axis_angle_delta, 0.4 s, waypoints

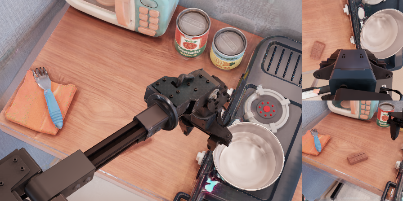R 288 -139 133, -1 -10 -99, -20 -97 10, 41. Camera 29 -169 849, 36 17 -92, 42 -91 0

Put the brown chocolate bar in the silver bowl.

position: -2.1 11.1 -7.9; rotation: 0.21 -0.08 -0.97 27.3; gripper: 5.6
